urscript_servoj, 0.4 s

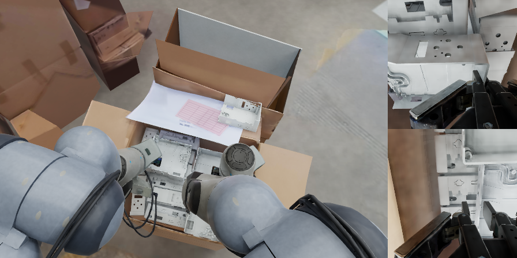R joints 62 26 -29 -146 42 171 5, 413 -131 187, 11 -5 -99, 17 98 -3, 25. L joints -35 34 19 -150 12 209 -22, 480 167 174, 42 -7 -90, 17 98 1, 3. Camera 151 -24 1148, 42 3 -91, 8 -100 0
servoj([1.0842, 0.4580, -0.4987, -2.5553, 0.7349, 2.9896, 0.0834]) # right
rq_move(182) # right
servoj([-0.6033, 0.5970, 0.3292, -2.6100, 0.2060, 3.6412, -0.3899]) # left
rq_move(246) # left

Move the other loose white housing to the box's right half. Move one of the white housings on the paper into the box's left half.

servoj([1.4394, 0.2056, -0.9612, -2.6251, 0.3395, 2.7763, 0.3628]) # right
rq_move(183) # right
servoj([-0.5883, 0.6050, 0.3119, -2.6230, 0.1956, 3.6779, -0.3809]) # left
rq_move(255) # left
